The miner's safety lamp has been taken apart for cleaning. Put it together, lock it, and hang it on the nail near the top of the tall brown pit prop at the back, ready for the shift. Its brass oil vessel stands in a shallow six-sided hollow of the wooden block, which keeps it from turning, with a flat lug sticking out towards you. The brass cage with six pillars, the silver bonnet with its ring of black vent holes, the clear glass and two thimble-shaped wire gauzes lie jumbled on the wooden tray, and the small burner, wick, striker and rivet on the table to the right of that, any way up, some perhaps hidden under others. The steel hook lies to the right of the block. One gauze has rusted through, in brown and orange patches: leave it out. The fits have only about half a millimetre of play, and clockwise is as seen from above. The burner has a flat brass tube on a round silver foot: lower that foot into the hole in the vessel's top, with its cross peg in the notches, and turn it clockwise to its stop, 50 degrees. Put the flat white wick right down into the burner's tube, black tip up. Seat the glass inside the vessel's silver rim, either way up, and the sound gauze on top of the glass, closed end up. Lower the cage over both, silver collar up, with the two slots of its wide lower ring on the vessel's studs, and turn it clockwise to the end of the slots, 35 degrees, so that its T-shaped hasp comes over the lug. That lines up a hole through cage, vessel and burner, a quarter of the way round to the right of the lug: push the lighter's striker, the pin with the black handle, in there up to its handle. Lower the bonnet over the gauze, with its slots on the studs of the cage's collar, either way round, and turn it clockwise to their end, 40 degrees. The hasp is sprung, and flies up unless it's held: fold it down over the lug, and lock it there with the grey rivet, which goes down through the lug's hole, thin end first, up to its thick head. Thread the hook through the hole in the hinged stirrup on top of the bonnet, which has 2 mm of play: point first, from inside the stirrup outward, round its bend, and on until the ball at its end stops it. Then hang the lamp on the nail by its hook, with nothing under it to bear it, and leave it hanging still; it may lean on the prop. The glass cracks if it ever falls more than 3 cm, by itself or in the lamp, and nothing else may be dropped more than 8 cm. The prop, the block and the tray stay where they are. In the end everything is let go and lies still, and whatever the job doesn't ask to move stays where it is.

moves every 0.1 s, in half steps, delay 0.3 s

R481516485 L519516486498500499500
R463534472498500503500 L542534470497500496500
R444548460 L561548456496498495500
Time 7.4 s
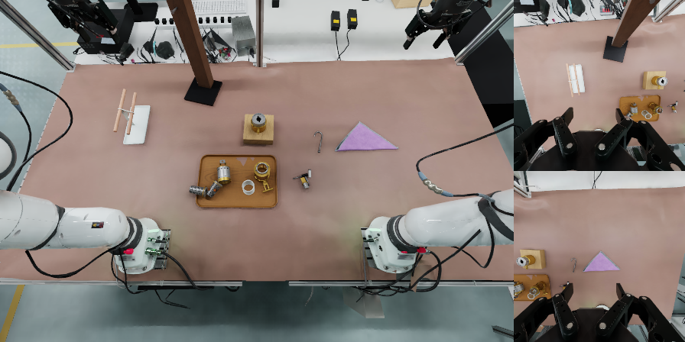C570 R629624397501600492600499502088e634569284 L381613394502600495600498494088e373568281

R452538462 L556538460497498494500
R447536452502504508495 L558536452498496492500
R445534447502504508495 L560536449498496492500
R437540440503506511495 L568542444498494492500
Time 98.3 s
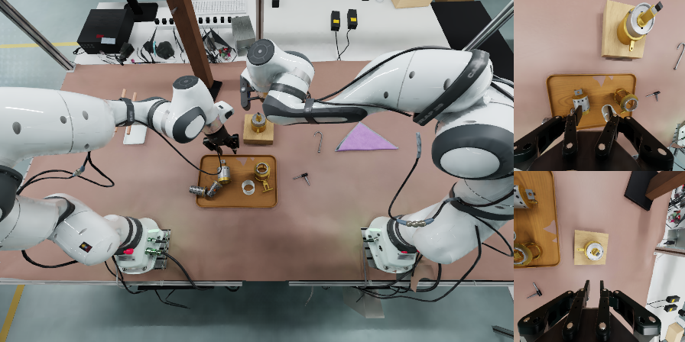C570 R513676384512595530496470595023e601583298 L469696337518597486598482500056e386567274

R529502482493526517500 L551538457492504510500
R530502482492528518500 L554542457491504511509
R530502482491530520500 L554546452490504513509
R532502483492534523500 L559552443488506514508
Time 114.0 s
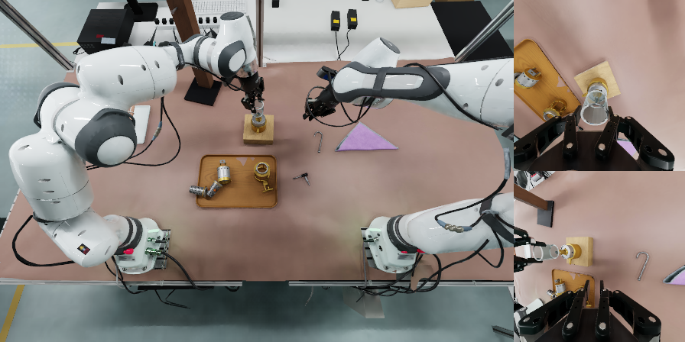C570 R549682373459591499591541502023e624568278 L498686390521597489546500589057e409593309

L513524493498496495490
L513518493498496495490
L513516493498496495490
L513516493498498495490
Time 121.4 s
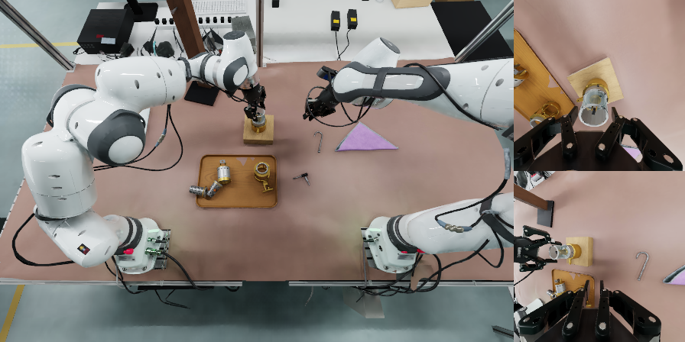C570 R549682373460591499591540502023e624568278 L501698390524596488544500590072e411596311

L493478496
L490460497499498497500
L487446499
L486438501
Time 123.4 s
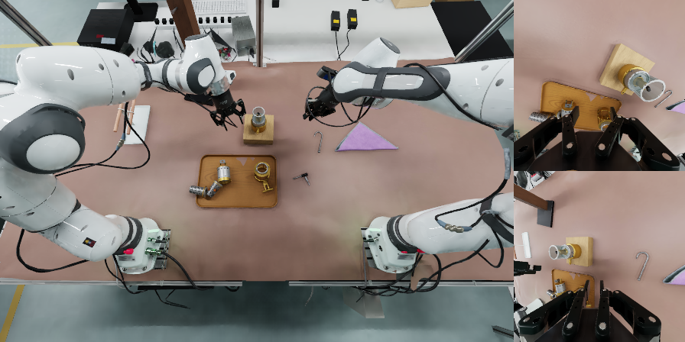C570 R549682373460591499591540502023e624568278 L471692367524593472594485531068e393577298

L451512436509548468500
L453512437509548468500
L453514437509546468500
L453514437509546468500
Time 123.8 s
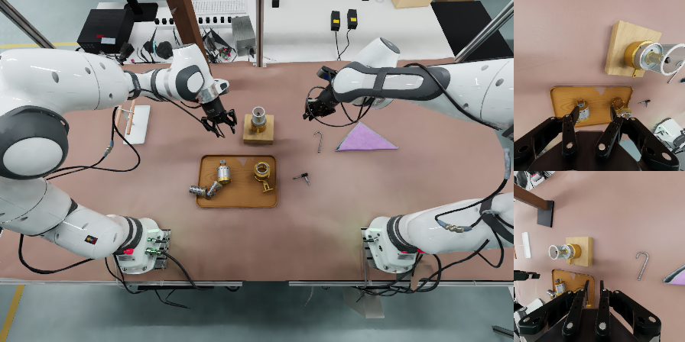C570 R549682373460591499591540502023e624568278 L463695360526591467597476508067e389575294

L453514435509546466494
L453514435509546466494
L453512435509544466493
L453512437509544466500
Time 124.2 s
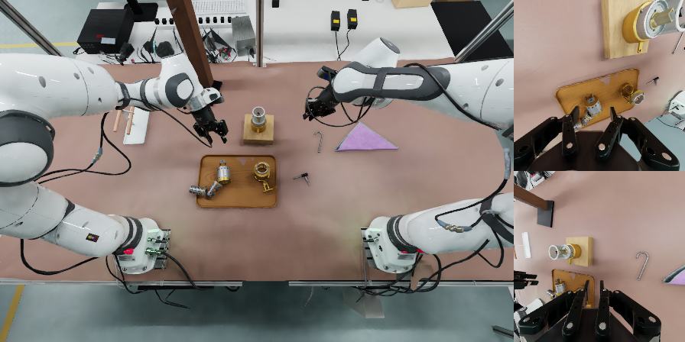C570 R549682373460591499591540502023e624568278 L454698352527588461592464483067e386572290

L453512437509544464500
L453510435509544464500
L451512436509544464500
L453512437509542464500
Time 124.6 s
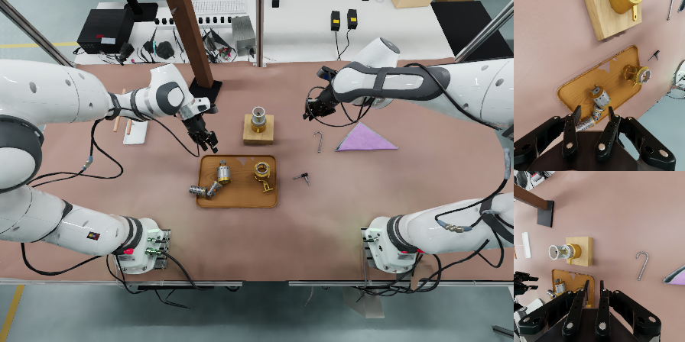C570 R549682373460591499591540502023e624568278 L446701343529586457579454461059e383570286

L453512437510542462500
L453512440510542462500
L453514440510540462495
L453514440511540460495
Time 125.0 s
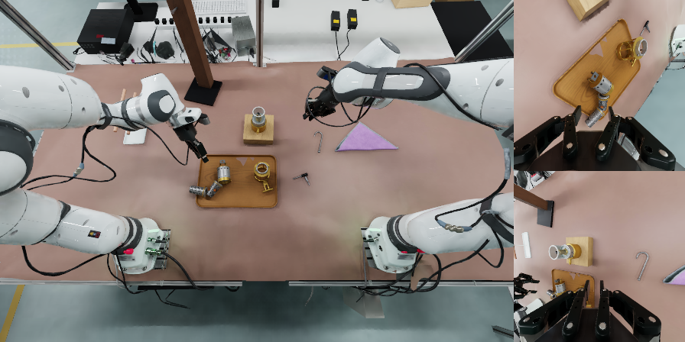C570 R549682373460591499591540502023e624568278 L438704335530582452560445442059e381569283

L455516441511540460495
L457518442511538460500
L473510458509524468500
L477510462508522470500
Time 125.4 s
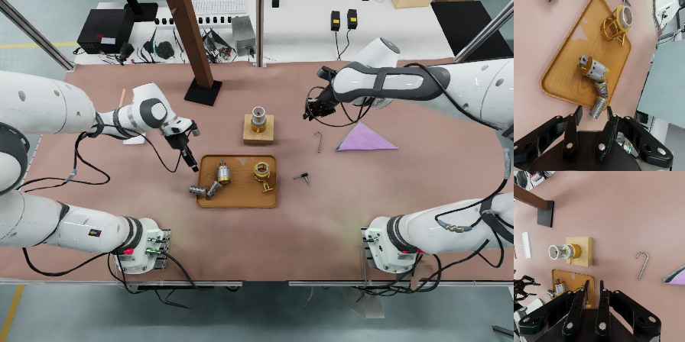C570 R549682373460591499591540502023e624568278 L429707326530579447535439429054e379568281

L483508465509520471500
L484508466509520471500
L491506475506514476500
L496508479507510479500
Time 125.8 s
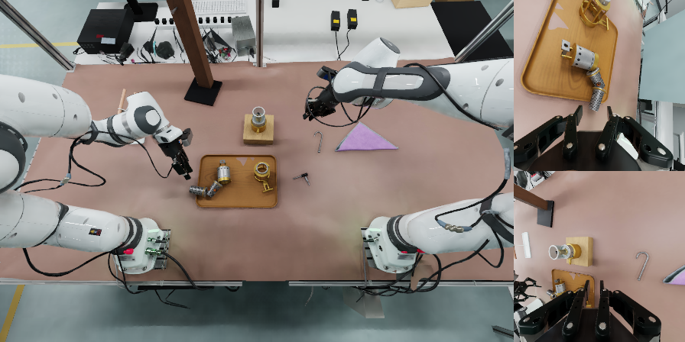C570 R549682373460591499591540502023e624568278 L423711319531576443514437424054e378568281

L498508483507508479500
L500510484507508479500
L501512487506508481500
L502514488505506482500
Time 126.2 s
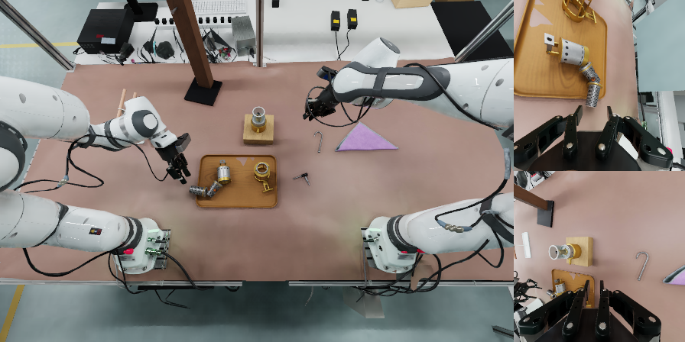C570 R549682373460591499591540502023e624568278 L420712315531575441502438422054e378568281

L503516490505506482500
L503518490505506482500
L504516493504502484500
L506514497503498486500
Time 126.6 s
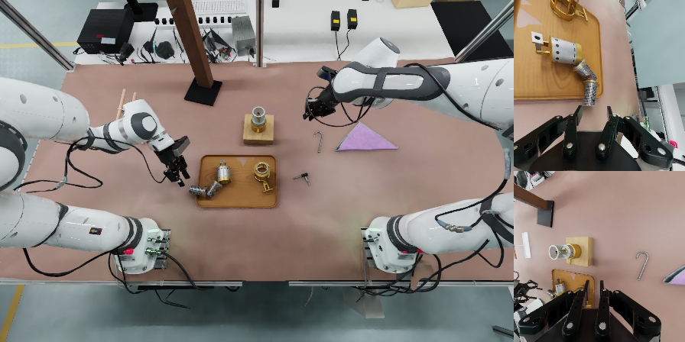C570 R549682373460591499591540502023e624568278 L418713313531574440493439421054e377568281

L508512502504496489500
L510512503503496490500
L511510504503496490500
L511510504503496490500
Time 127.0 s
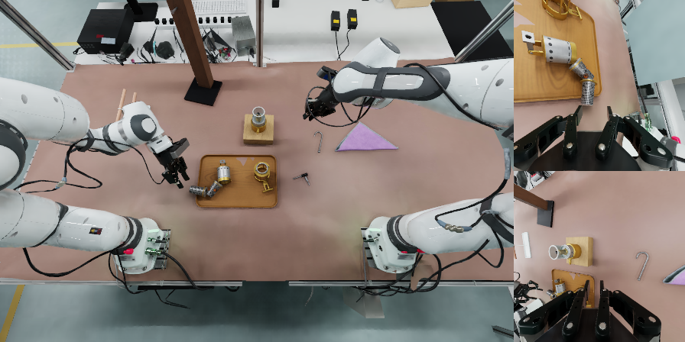C570 R549682373460591499591540502023e624568278 L417714311532573439488440421054e377568282

L510510503504496493500
L505510503
L503506502
L503502499
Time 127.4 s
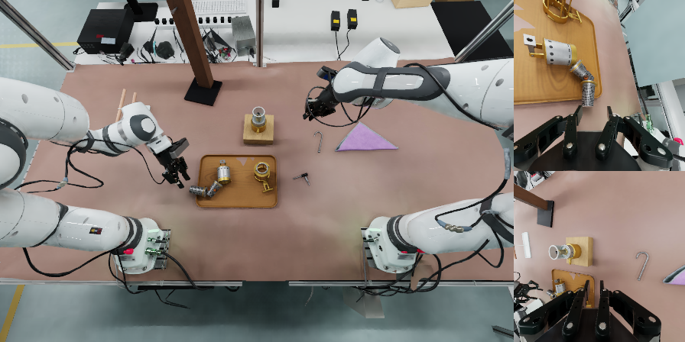C570 R549682373460591499591540502023e624568278 L418715312535572440487441421054e377568282

hold
hold
hold
hold
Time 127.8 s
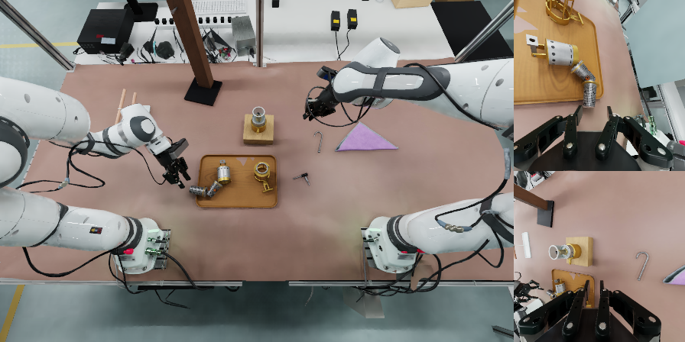C570 R549682373460591499591540502023e624568278 L418716312536572441487441420054e377568283

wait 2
L501510498
L505520496
L507530492
L508538490
L510542490497502498500
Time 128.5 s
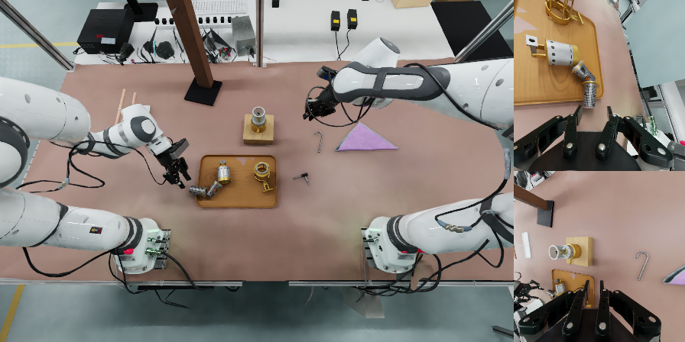C570 R549682373460591499591540502023e624568278 L419716312536573441487442420054e377569283

L509544491
L508534493
L509530496
L510526499
